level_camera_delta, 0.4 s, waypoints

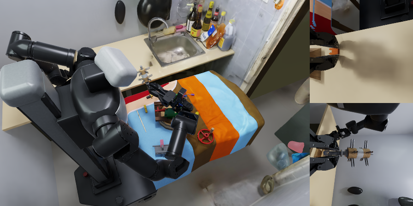R -37 853 720, -80 -14 58, 58 5 81, 11. L -492 1129 870, 36 92 14, -37 0 93, 17. Camera 1146, 0 82 57, 100 0 0

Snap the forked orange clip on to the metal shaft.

R500500500500500500489 L501495501500500500483
